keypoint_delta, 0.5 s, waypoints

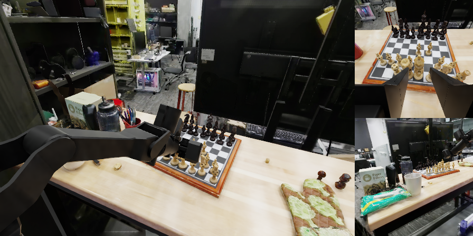R 17 379 479, 32 57 75, 92 0 -39, 36. Camera 541, 2 49 87, 100 -4 0

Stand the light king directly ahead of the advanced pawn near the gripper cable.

R511516514496501502504501499
